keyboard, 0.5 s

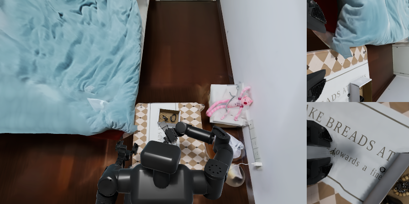R 108 1402 274, 0 100 0, 88 0 48, 24. L -192 1298 265, 14 58 80, 98 0 -17, 82. Camera 1445, -1 91 41, 100 1 0

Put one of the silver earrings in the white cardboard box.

R> f8
